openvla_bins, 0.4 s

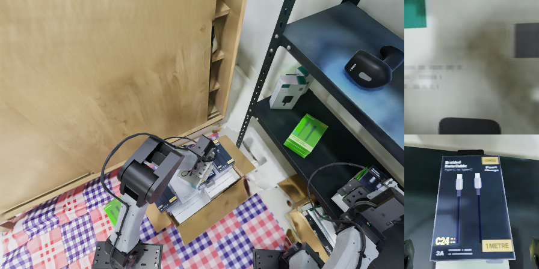R 504 192 701, 62 -11 78, 61 70 -38, 97. L -24 133 978, 5 20 98, 85 51 -15, 90. Camera 1226, 2 -49 -87

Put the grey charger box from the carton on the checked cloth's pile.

128 128 128 128 128 128 255 93 135 110 128 119 109 175
